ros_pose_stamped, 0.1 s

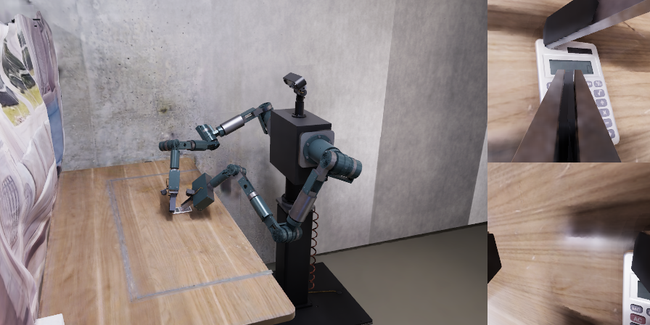R 648 54 43, 17 49 -85, -6 -86 -51, 80. L 588 20 32, 67 -35 -65, -14 -93 35, 0. Base. Camera 851 1754 867, -28 -90 -34, -96 30 0
right_pose: {position: {x: 0.6477, y: 0.0541, z: 0.0429}, orientation: {x: -0.961, y: 0.053, z: -0.077, w: 0.260}}
right_gripper: {position: 0.0798}
left_pose: {position: {x: 0.5882, y: 0.0204, z: 0.0322}, orientation: {x: 0.909, y: -0.002, z: 0.370, w: 0.191}}
left_gripper: {position: 0.0000}
base: {forward: 0.0000, left: 0.0000, turn_left: 0.000}

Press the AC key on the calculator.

right_pose: {position: {x: 0.6473, y: 0.0524, z: 0.0409}, orientation: {x: -0.963, y: 0.055, z: -0.073, w: 0.252}}
left_pose: {position: {x: 0.5868, y: 0.0200, z: 0.0314}, orientation: {x: 0.909, y: -0.001, z: 0.370, w: 0.191}}
base: {forward: 0.0000, left: 0.0001, turn_left: 0.000}
